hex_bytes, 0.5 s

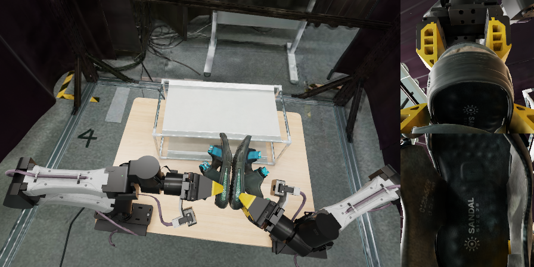R 122 596 181, -80 -17 57, 2 95 32, 58. L 59 594 203, 100 1 -9, 3 94 35, 64. Camera 904, 2 85 53, 100 -3 0

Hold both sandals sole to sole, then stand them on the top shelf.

7F28358197F27F97A2CF27DA7B27DB82F7D081EBDA
